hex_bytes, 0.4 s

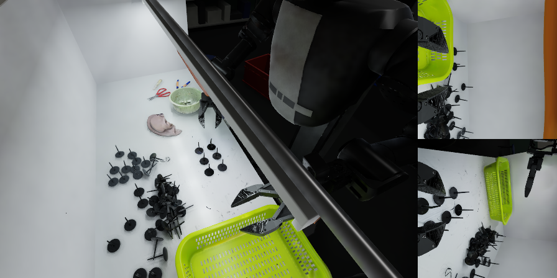R 5 600 628, -1 31 -95, -100 0 1, 44. L 72 493 193, -92 27 -27, -28 1 96, 56. Camera 700, 0 74 68, 100 0 0

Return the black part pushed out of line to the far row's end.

done
